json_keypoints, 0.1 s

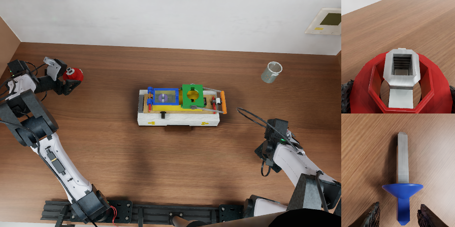R 203 -361 30, 12 -42 -90, -78 -60 18, 35. L 517 457 59, 66 -56 -50, -64 -77 0, 79. Camera -32 33 836, 45 0 -89, 3 -100 2
{"right": {"points": [188.1, -310.0, 137.6, 223.9, -344.5, 25.0, 181.3, -377.3, 34.8]}, "left": {"points": [437.8, 524.2, 119.5, 485.5, 419.4, 59.5, 549.2, 495.3, 59.3]}}

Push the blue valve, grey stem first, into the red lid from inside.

{"right": {"points": [187.5, -311.3, 137.0, 222.6, -347.0, 24.4, 179.2, -380.1, 35.1]}, "left": {"points": [438.0, 524.3, 119.6, 499.2, 435.5, 59.6, 536.2, 479.7, 59.5]}}
